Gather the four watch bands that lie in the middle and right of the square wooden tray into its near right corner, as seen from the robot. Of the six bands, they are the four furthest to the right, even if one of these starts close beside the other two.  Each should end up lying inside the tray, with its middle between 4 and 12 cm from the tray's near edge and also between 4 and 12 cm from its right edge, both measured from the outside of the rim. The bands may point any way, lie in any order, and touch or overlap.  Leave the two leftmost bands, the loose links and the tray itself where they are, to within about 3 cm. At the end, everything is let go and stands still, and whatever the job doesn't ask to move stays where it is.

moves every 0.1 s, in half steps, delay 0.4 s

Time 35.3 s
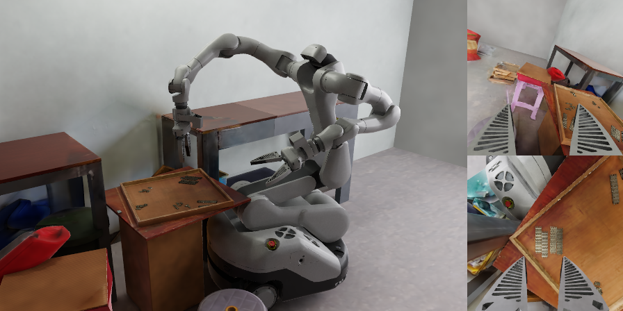C520 R440677716502600502472502404069e489557771 L522657625410533473461465586119e672616692

hold
hold
hold
hold
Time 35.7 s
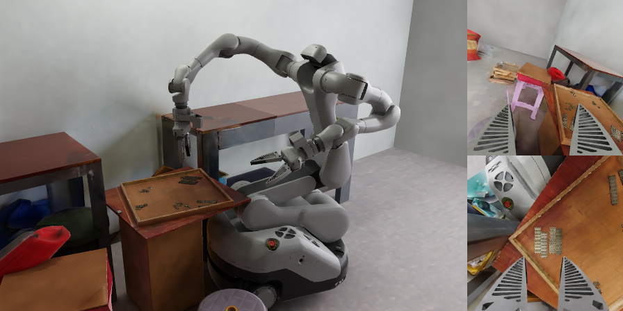C520 R440677716502600501473502404069e489557771 L522657625410533473461465586119e672616692

hold
hold
hold
hold
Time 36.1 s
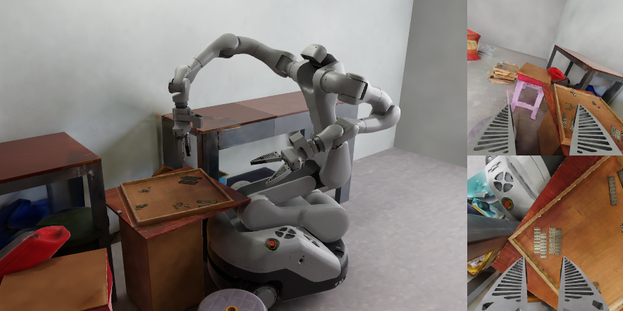C520 R441677715502600501473501404069e489557771 L522657625410533473461465586119e672616692

hold
hold
hold
hold
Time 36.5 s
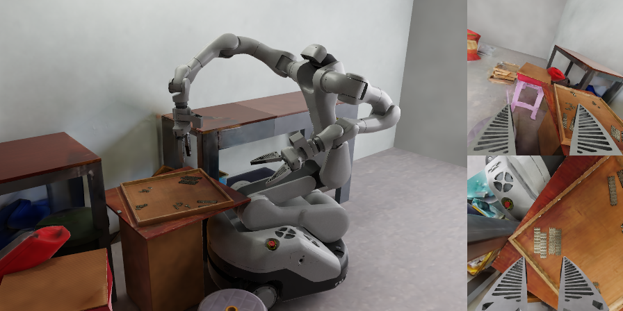C520 R441677715502600501473501404069e489557771 L522657625410533473461465586119e672616692

hold
hold
